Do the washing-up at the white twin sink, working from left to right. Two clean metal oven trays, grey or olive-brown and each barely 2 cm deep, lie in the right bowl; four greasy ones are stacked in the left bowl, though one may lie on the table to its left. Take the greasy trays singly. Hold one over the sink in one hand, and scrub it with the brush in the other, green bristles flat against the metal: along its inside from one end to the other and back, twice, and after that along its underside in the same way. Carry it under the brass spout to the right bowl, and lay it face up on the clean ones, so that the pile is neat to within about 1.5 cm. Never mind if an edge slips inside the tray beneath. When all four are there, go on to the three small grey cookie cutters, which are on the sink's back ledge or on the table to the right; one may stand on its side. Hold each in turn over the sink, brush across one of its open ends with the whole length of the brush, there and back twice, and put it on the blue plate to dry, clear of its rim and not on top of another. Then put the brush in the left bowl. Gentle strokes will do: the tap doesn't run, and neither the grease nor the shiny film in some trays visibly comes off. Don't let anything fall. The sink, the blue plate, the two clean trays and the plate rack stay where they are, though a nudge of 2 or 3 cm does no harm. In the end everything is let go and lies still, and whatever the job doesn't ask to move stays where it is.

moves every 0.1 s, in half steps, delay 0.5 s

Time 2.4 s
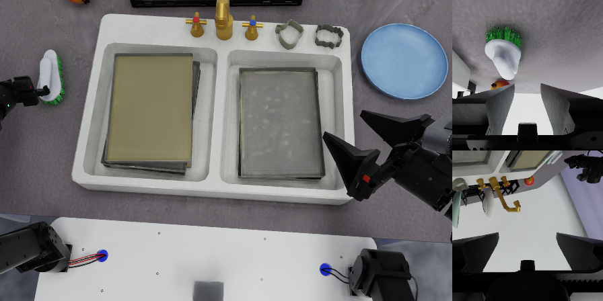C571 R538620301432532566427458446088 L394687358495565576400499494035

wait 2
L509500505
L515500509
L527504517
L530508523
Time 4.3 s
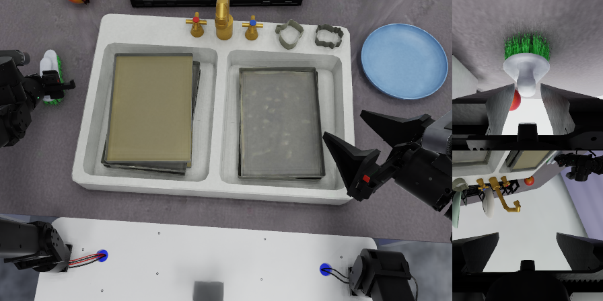C571 R538620301432532566427458446088 L403696366496564576400499495035

hold
hold
R500500500500500500460 L499502497499498502464
R500500500500500500460 L499502497499498502464
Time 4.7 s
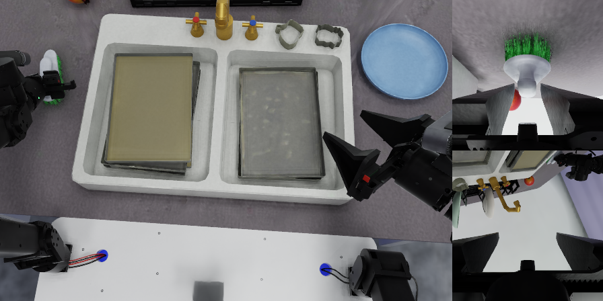C571 R538620301432532566427458446088 L403697366497564576400499496035

R500500500500500500460 L498504496497498501477
R500500500500500500470 L498506496498498499477
R500500500500500500482 L499506494498498499477
R500500500500500500493 L500504496
L500506496
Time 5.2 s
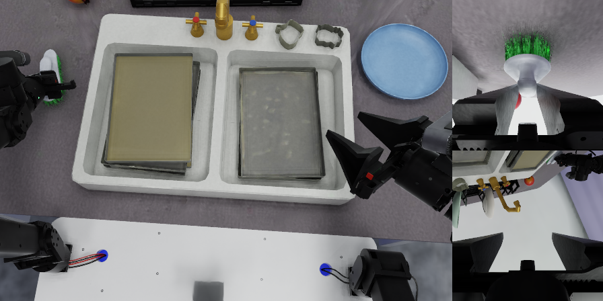C571 R538620301432532566427458446049 L403696367496564577400499496024

L498506496
L498504496
R493508507495502497500 L498504496
R488516516489504491500 L500506496
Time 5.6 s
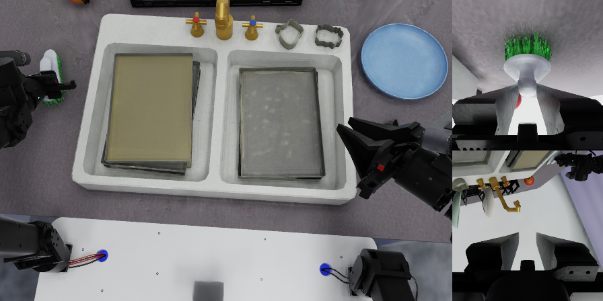C571 R538620301432532566427458446025 L403696367496564577400499496024

R478534536477510481500 L500506496
R471546550470516472500 L498504496
R465566565459522463500 L498494496
R461574572452526459500 L499484494
R455578573449526457500 L499456497
